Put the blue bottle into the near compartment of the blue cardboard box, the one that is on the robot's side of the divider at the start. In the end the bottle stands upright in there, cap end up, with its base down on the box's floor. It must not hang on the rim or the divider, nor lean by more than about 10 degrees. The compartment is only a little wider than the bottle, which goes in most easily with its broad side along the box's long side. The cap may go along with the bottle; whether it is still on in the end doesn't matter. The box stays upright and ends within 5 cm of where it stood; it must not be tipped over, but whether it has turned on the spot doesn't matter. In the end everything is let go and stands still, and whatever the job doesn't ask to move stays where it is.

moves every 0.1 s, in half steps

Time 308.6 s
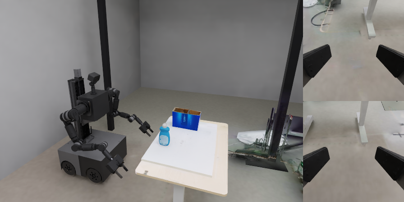C520 R443801607567570474461502408086e327757646 L502811802569568477465504406086e387760847 E500521

L501486491 B500500502
R498498494 L505472485
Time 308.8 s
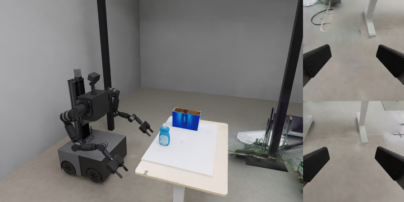C520 R443801607567570474461503408086e327757646 L502810801569569477465504406086e387760847 E500521

R498498494 L510450470497502497500
L512434457496504495500
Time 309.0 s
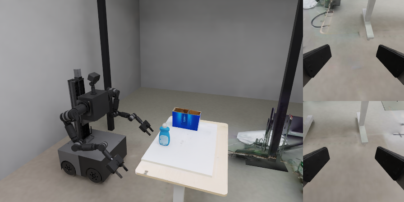C520 R443801607567570474461503408086e327757646 L503804797569568476464504407086e389760845 E500521

L514414446495504493500
L513402437495504493500
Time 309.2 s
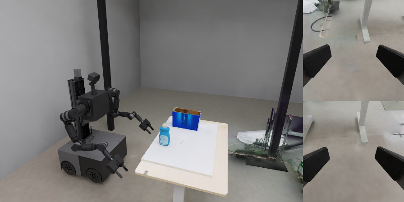C520 R443801607567570474461503408086e327757646 L504795791570566474462504408086e392760842 E500521

L515396432493504494500
L517394432493506494500
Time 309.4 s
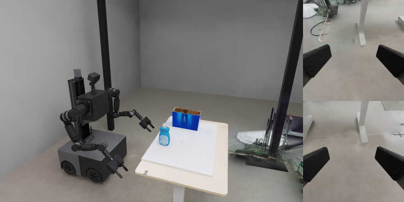C520 R443801607567570474461503408086e327757646 L505784783571564471460503409086e396760838 E500521

L517392432493506492500e560488471
L514392430493506492500e564484472
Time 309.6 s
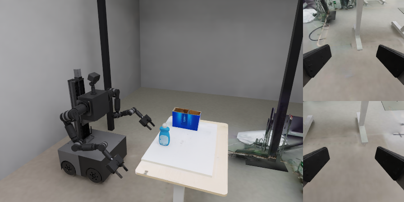C520 R443801607567570474461503408086e327757646 L506773775572562468457502410086e402758834 E500521

L515394432495508491500
L517392432493508492500
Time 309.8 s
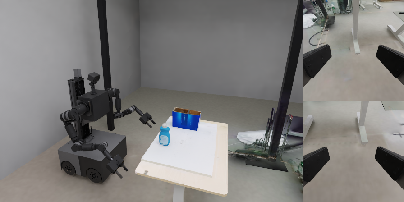C520 R443801607567570474461503408086e327757646 L508762769572559465455502411086e409756830 E500521

L514392430493508492500
L514392429492508490500e572462469
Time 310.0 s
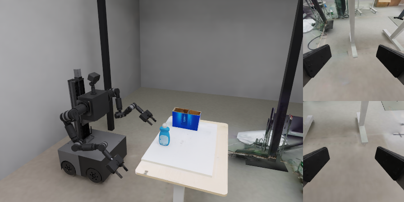C520 R443801607567570474461503408086e327757646 L509751761573556461452501412086e415752825 E500521

L514392430492508490500e576454476
L518392433495508491500
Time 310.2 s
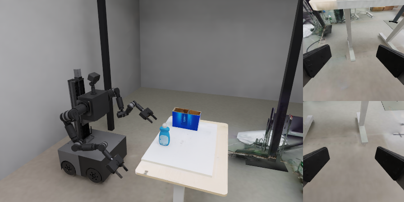C520 R443801607567570474461503408086e327757646 L510743755574553458450502414086e421749823 E500521

L516392430493508492500
L514390429490510491500
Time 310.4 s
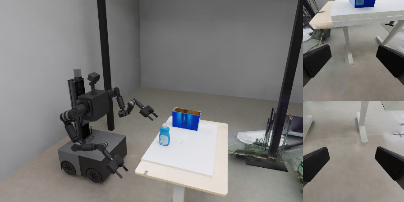C520 R443801607567570474461503408086e327757646 L512729746574549454446502416086e429742817 E500521

L512390429493508492500e568430476
L514390429493508492500e570422482
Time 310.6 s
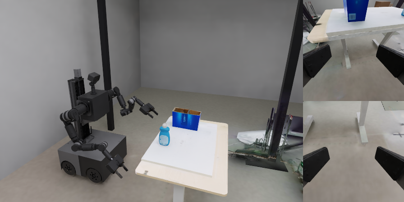C520 R443801607567570474461503408086e327757646 L513718738573547450443501418086e435734814 E500521

L516390434495508491500
L513390431493508492500
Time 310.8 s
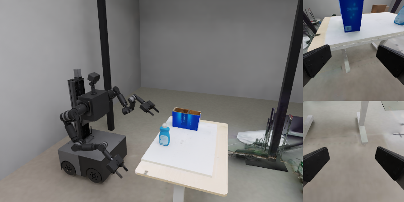C520 R443801607567570474461503408086e327757646 L515708731573544448441502419086e440726810 E500521

L512390429491508493500e544410475
L512390429491508493500e545400483
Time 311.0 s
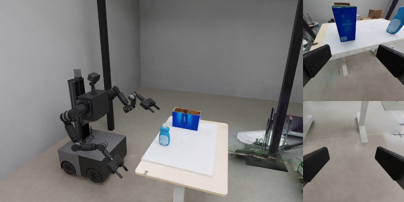C520 R443801607567570474461503408086e327757646 L516696723573540444439501421086e445717807 E500521

L513390433495508493500
L513390431495506493500
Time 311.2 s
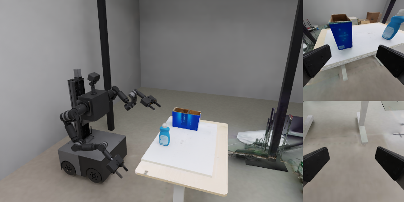C520 R443801607567570474461503408086e327757646 L518686716572538443437502422086e447706804 E500521

L509404439494506496500
L506418448494504496500e510414486
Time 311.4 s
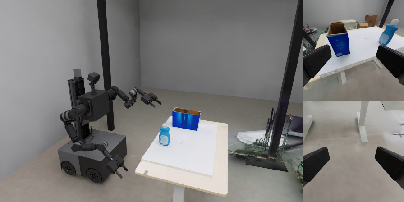C520 R443801607567570474461503408086e327757646 L519677710572536441436502423086e448697801 E500521

L503440463495502498500e510430498
L501456474
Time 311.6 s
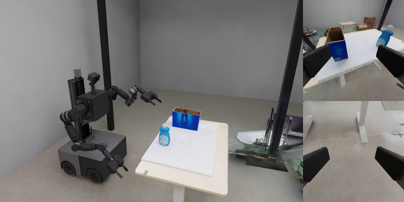C520 R443801607567570474461503408086e327757646 L518672707572535440435502424086e449691800 E500521

L501478487
L498488494
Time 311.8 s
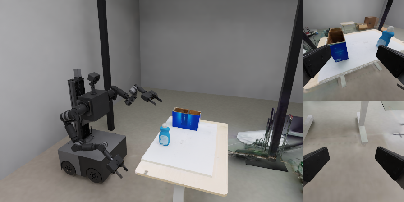C520 R443801607567570474461503408086e327757646 L520670706572535440436503424086e448689800 E500521

L499494498
L499496498
L499496498
L497496497
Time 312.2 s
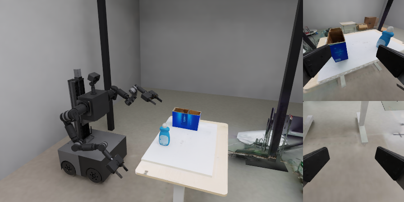C520 R443801607567570474461503408086e327757646 L520670706572535440435502424086e448689800 E500521

hold
hold
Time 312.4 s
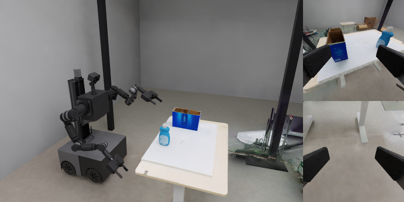C520 R443801607567570474461503408086e327757646 L519670706572535440435502424086e448689800 E500521

B505498495
B509495490
B513493485
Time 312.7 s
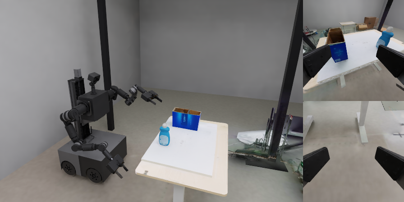C520 R444801606567570474461503408086e328757646 L520670705572535440435502424086e449689799 E500521

B516491483
B517490481
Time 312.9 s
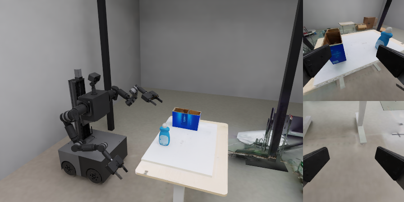C520 R443801603566570473459503409086e328757644 L521670701571535439434502425086e451689795 E500521

B517490481
B518490481
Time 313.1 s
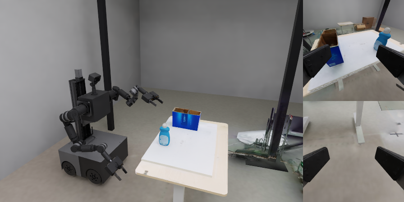C520 R442801599566570471458503409086e327757642 L521670695570535437433502426086e453689791 E500521

B518490481
B518490481
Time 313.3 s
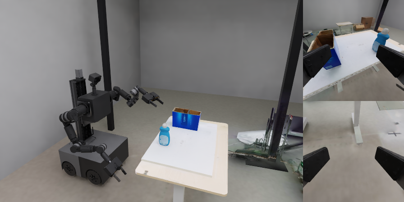C520 R440801595565570470456503410086e327757641 L522670690569535436431502427086e456689787 E500521

B518490481
B517490481
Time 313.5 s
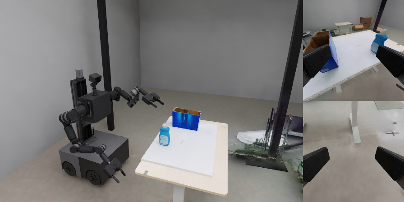C520 R439801591565570469455503411086e326757639 L522670685567535435430502428086e458689783 E500521

B517490481
B517490480
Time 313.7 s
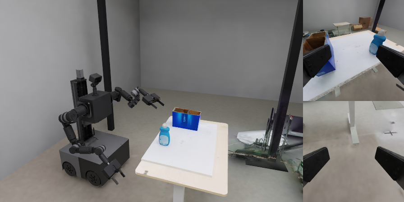C520 R438801588564570468453503412086e326757637 L522670679566535434429502430086e460689779 E500521

B518490480
B518491480
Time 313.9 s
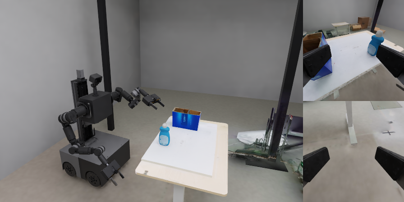C520 R436801584563570467451503413086e325757635 L522670674565535433428502431086e462689775 E500521

B518491481
B518491481
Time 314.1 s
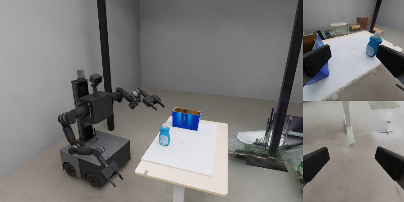C520 R435801580563570466450503414086e325757634 L523670669564535431426502432086e464689770 E500521

B517490481
B517490481
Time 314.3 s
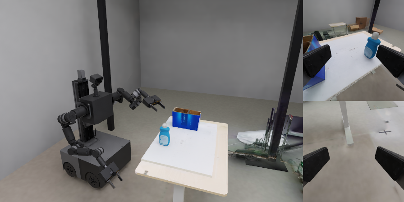C520 R433801577562570465448503414086e324757632 L523670663563535430425502434086e466689766 E500521

B517490481
B518490481
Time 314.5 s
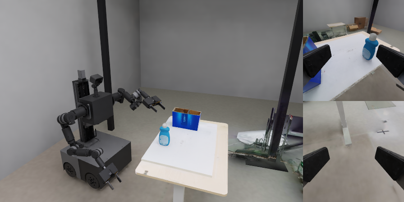C520 R432801573562570463447503415086e323757630 L523670658561535429424502435086e468689762 E500521

B518490481
B518490481
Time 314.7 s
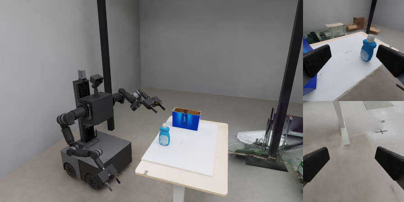C520 R430801569561570462445503416086e323757628 L522670653560535428423502436086e469689758 E500521

B518490480
B518491480
